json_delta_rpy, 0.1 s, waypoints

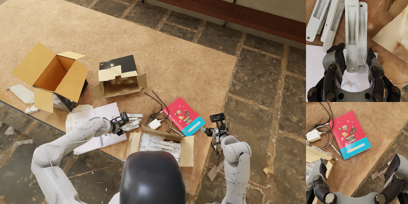R 458 -350 254, 78 20 -60, 24 -97 -1, 121. L 502 174 52, 26 -50 -83, -89 -46 0, 41. Camera 70 -4 1225, 48 -1 -88, 0 -100 2

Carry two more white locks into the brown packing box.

{"left": {"position": {"x": 3.7, "y": 0.1, "z": 10.9}, "rotation": {"roll": -0.7, "pitch": -0.3, "yaw": 0.2}, "grip": 0.00}}
